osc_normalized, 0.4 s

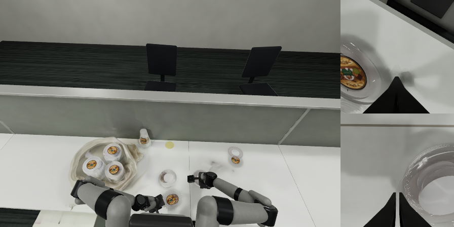R 342 -230 52, -1 2 -100, 100 1 -1, 4. L 214 43 17, 15 -28 -95, -41 85 -32, 0. Camera -101 -22 1197, 69 3 -72, 6 -100 2

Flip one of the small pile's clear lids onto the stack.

[-0.066, -0.003, 0.087, 0.174, -0.081, 0.001, 0.99, 0.041, -0.086, -0.003, 0.012, 0.011, -0.007, 1.00]
